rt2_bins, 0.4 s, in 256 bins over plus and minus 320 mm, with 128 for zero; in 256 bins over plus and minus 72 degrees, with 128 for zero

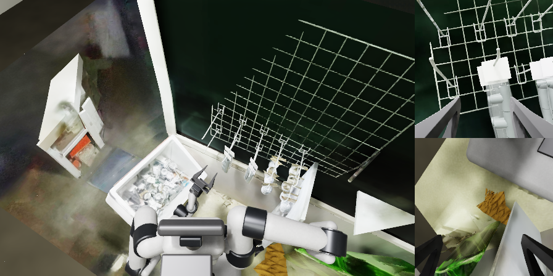R 18 -235 578, -40 -7 -91, 84 36 -40, 89. L 326 -54 737, 68 -59 45, -57 -80 -18, 54. Camera -126 -45 1822, 50 1 -86, 1 -100 0

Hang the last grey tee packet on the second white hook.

1 128 128 128 128 128 128 3 128 128 128 128 128 128 98
